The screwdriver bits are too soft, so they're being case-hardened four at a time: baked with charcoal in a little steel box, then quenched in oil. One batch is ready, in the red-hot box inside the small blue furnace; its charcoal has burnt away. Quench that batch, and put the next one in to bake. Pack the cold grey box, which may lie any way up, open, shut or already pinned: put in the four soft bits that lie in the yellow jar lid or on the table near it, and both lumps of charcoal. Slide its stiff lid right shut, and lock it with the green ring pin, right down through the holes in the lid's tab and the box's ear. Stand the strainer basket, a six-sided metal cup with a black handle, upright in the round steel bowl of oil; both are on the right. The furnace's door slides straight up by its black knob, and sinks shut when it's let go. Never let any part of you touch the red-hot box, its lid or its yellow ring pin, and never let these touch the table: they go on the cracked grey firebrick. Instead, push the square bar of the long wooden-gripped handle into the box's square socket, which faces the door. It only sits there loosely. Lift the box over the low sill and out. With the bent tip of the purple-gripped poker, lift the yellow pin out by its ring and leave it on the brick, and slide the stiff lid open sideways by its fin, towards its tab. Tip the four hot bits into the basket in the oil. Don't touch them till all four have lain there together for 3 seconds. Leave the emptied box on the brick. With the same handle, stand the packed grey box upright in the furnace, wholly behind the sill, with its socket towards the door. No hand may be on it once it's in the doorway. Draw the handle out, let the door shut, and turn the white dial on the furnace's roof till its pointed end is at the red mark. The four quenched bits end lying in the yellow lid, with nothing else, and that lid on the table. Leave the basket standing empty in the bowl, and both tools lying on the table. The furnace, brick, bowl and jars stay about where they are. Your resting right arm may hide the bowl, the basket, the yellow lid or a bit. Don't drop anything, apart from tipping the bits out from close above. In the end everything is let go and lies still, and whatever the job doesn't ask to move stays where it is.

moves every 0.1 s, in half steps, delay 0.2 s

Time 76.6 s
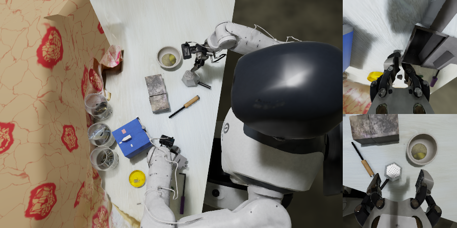C574 R520767394444582490484502599100e632721375 L486797269497600499594503467003e492679211

L501502498
L501502498
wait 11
L496484489
L491466482
L492440491
L499424502499502502497
L522444526502510501497
L538472542502514501497e498502514
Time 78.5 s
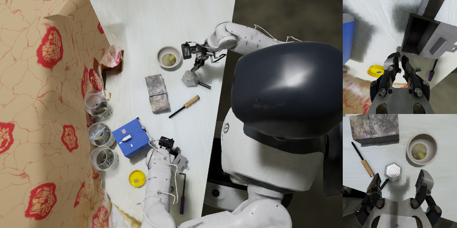C574 R520767394444582490484502599100e632721375 L487788266498600497594501467003e492675209

L546488541500514500497e498514522
L531494531503508500497
L520504522502506501497
L519512518500506500497
L520514517500506500497
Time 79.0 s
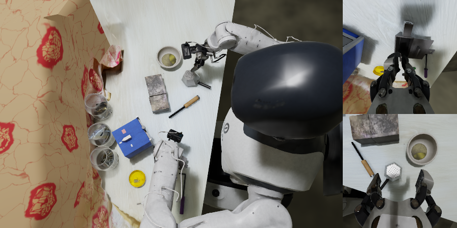C574 R520767394444582490484502599100e632721375 L495785274497600499591502459003e491675211

L510508513
L503510505
L497512503
L497514500
L499512502
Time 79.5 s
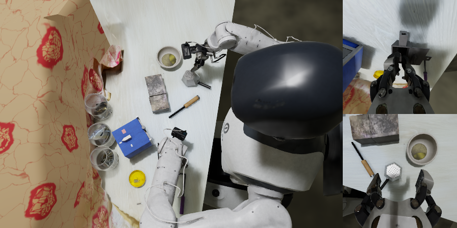C574 R520767394444582490484502599100e632721375 L498788276497600499590502456003e491677215

L497512500
L496512502
L497508500
hold
hold
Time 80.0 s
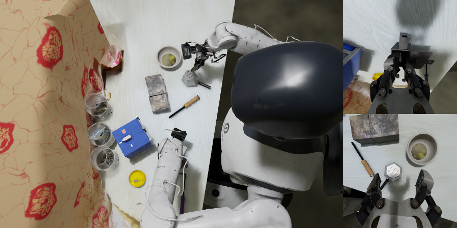C574 R520767394444582490484502599100e632721375 L498791276497600499590502456003e491679216

L497498503
L497498503
hold
hold
L497498500500500500514
L497498500500500500508
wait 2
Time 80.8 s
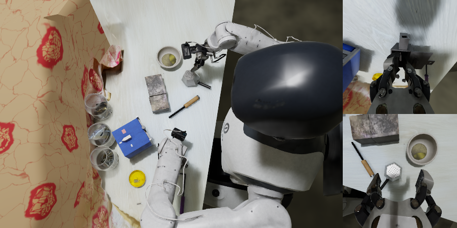C574 R520767394444582490484502599100e632721375 L498791276497600499590502456009e491679216

hold
hold
L497476500
L496452499500502500500
L484456494502512501500
L473474485502520501500
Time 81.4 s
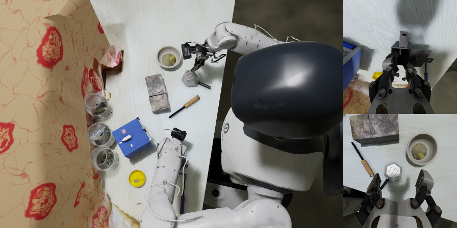C574 R520767394444582490484502599100e632721375 L497788276497600498590502456011e491678215

L471490479499520502500
L471498476499520502500
L459502471500526500500e505496473
L448502462500532500500e506498468
L447504461500534500500
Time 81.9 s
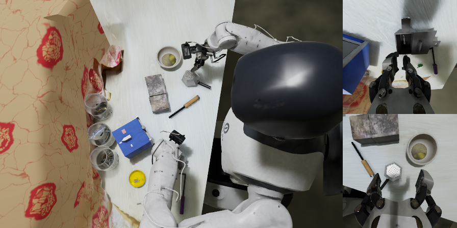C574 R520767394444582490484502599100e632721375 L489783272496600499578503437011e492672210

L448504459498534499500
L453502463498528499500
L457502470499524502500
L466502475500522500500
L471502476500518500500e499474510
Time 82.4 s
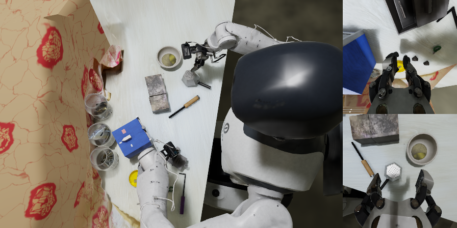C574 R520767394444582489484502599100e632721375 L477783264496600501556503417011e493670204

L462502471500524500500e497466516
L448500462497534500500
L445502457497534500500
L450502461499530502500
L468502473499518502500e499480520
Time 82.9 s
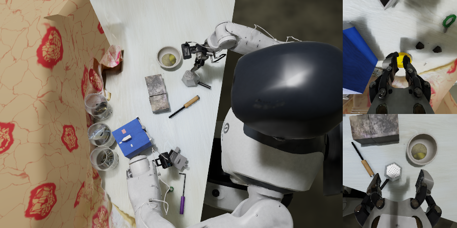C574 R520767394444582489484502599100e632721375 L467784257497600502531503405011e493665206

L474502478497516500500e496480523
L474502478497520500500
L473500480499516502500
L482500485500512500500
L486502488500510500500
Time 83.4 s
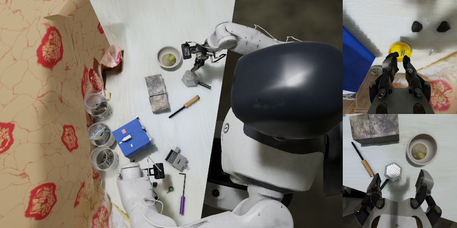C574 R520767394444582489484502599100e632721375 L459784252497600502514503401011e492662209

L489502488500508500500
L491502490498508499500
L488502490498508499500
L486502491499508502500
L491502490499506502500
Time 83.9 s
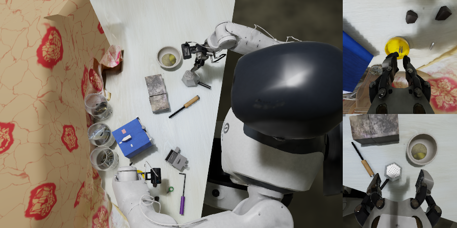C574 R520767394444582489484502599100e632721375 L456784250497600503507503400011e492661210

L497502495
hold
hold
hold
hold
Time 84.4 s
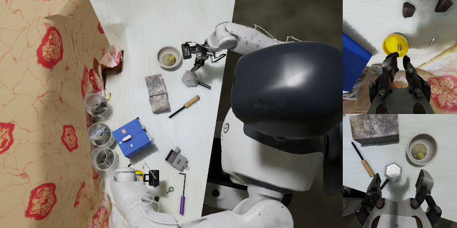C574 R520767394444582489484502599100e632721375 L455784249497600502504502400011e492662210

hold
L505520497501502498500
L508534494
L509530492
L504524495
L501524498500502500500
L503524497
L501520498
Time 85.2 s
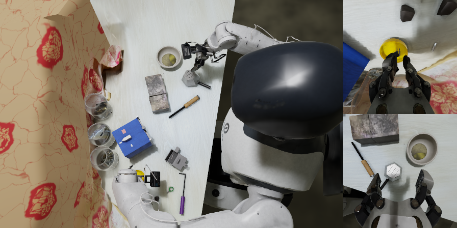C574 R520767394444582489484502599100e632721375 L456791248497600503502503400011e492666211

L500516500
L500516500
L500512500
L500512500
L500512500
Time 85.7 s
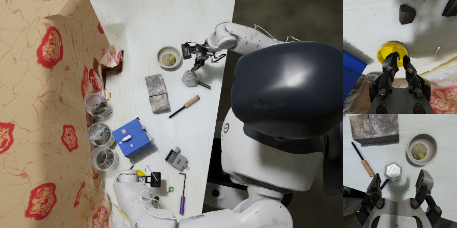C574 R520767394444582489484502599100e632721375 L456794248498600503502503400011e491669212

L502510501
L502504501500500500489
L499500502500500500489
hold
hold
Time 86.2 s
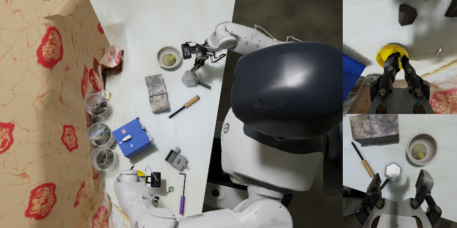C574 R520767394444582489484502599100e632721375 L456796248498600503502503400004e491670212

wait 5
L500476500
L500452500
L520442517499488502497
L544448531499474502497
L561468546503472500497
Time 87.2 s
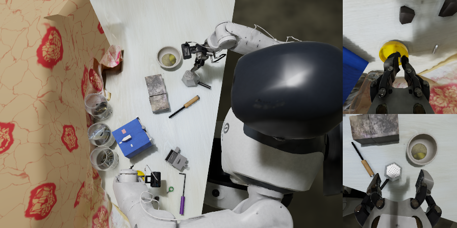C574 R520767394444582489484502599100e632721375 L457791248497600502504502400004e492667211

L558484546503472500497
L546494533501480498497
L548496533501480498497
L553496536500472500497
L548496533501480498497e497494516
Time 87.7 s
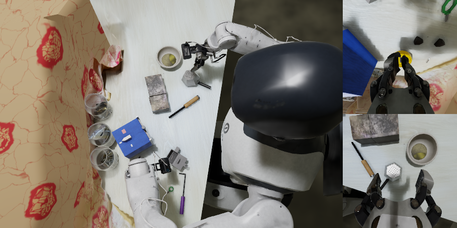C574 R520767394444582489484502599100e632721375 L469784257496600501531502405004e492664208

L548496533501480498497e496490523
L548494533499474502497
L544496529500482500497
L547496531501480498497
L555494538500472500497
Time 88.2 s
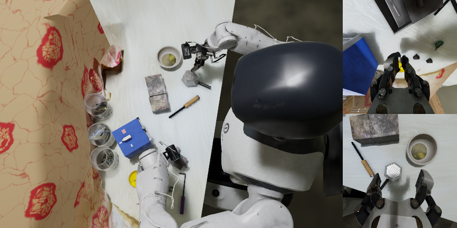C574 R520767394444582489484502599100e632721375 L480784265496600501550503414003e492664210

L547496531500482497497
L545496530501482498497
L546496533500474500497
L547496531498482499497
L532510521500488500497
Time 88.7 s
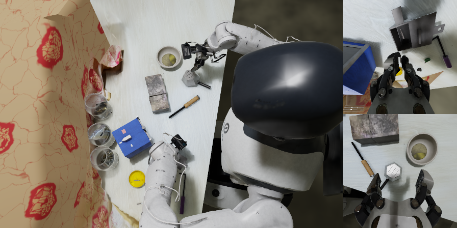C574 R520767394444582489484502599100e632721375 L491782273496600500569503427003e491666214

L526520516500490500497
L522520511498492499497
L511512506
L502512501
L500514500
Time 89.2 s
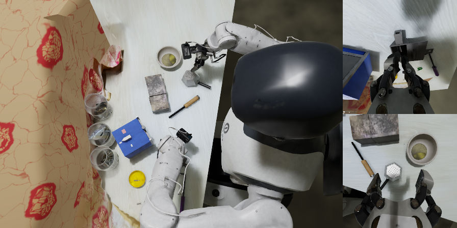C574 R520767394444582489484502599100e632721375 L498785277497600500576502435003e491670219

L501516498
L500516497e499518494
L500516497e499518494
L501516498
L498510499
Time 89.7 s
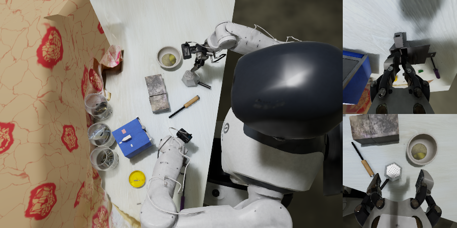C574 R520767394444582489484502599100e632721375 L498789278497600499576502435003e491673220

L500504497
hold
hold
hold
L501502498500498500514
L501500498500498500508
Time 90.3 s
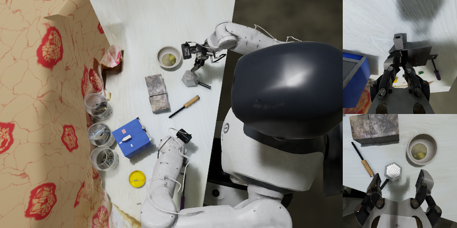C574 R520767394444582489484502599100e632721375 L498790278497600500576502435003e491674220

hold
hold
hold
hold
L498476499
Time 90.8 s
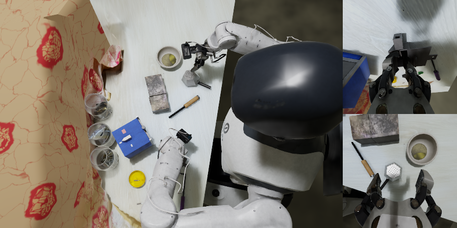C574 R520767394444582489484502599100e632721375 L498790277497600500576502435011e491674219

L496452499500502500500
L469458487502518501506
L445474472502532501506
L459490474500518500500
L456496474500518503500e503496471
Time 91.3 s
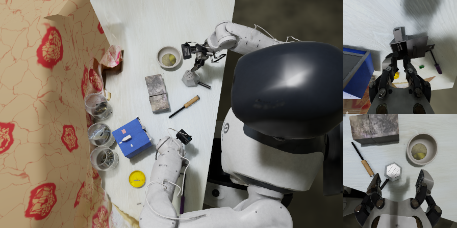C574 R520767394444582489484502599100e632721375 L495784275497600500570502428014e491669216

L447500466502532501500
L458500475500518500500
L458500473500518500500
L446498468500532500500
L456498471499518502500e502478501
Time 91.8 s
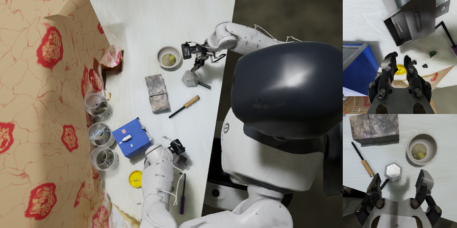C574 R520767394444582489484502599100e632721375 L484783269497600502549503413016e492666210

L456498474499518502500e501472508
L446498465499532502500
L455498470499518502500
L456498471500518500500
L447500469500530500500e500476518
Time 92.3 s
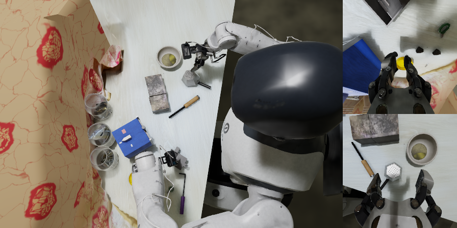C574 R520767394444582489484502599100e632721375 L473783261497600501530502405016e492662209

L453498472497518503500e501478521
L461496475497516503500
L465498479500520500500
L464498478499516502500
L470498483499514502500
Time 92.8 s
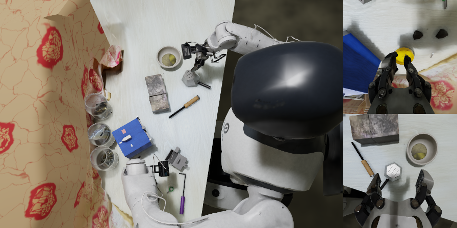C574 R520767394444582489484502599100e632721375 L465783256498600502511503401016e492659211

L481500489500510500500
L482498490500506500500
L484498492500506500500
L484498492500506503500
L485498493500508503500
